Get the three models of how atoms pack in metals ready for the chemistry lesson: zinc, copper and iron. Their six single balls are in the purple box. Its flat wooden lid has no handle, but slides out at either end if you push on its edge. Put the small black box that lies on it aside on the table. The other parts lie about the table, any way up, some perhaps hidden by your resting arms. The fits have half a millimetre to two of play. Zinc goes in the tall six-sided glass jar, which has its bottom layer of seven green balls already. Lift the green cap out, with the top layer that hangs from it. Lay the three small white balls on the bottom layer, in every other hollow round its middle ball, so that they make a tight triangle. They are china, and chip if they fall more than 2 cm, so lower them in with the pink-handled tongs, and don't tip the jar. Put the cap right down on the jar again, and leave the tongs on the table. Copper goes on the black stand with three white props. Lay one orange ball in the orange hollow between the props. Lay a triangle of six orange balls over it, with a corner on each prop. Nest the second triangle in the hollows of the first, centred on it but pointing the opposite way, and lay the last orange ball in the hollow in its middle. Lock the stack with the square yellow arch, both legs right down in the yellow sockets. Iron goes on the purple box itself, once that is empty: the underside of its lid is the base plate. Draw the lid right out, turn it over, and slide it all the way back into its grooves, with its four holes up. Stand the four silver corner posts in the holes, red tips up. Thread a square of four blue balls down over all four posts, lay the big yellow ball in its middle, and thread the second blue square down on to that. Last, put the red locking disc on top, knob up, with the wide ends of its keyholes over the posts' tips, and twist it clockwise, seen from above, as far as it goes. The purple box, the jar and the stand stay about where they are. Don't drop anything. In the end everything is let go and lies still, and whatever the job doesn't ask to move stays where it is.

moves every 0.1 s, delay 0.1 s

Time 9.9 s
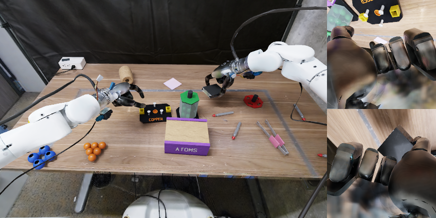C547 R561635406503600502545500411064e602565297 L478623375568573509478507597042e391572262

R505525513504504491490 L507502490500504510500
R505533512504505490490 L511500487500505511500
R500524505502503494490 L508498492501503508500
R496525501 L509499491501504509500
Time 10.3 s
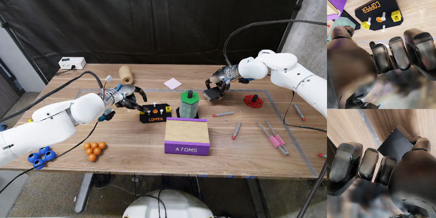C547 R563645410516599506541499409064e599568298 L481624371558581507482505598042e390571265

R499531502501501499490 L511502486500506513500
R501529500 L512501487500505511500
R499514499 L513499487501506512500
R500503501 L515502484501507515500
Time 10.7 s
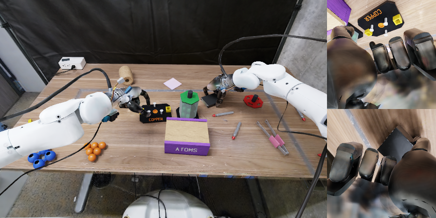C547 R563654411516598507540500408064e596570299 L483626366542591503488502599042e392571269

L520501480500508517500
L521501481500508517500
L521500483501508515500
L518500486501507512500
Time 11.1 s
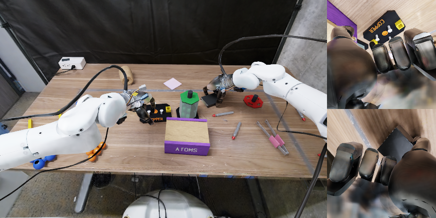C547 R563654411516598507540500408064e596570299 L489629358519598500498500600042e396571277

L515501489501506510500
L510500495501504506500
L507502497500503504500
L503505498500501504500
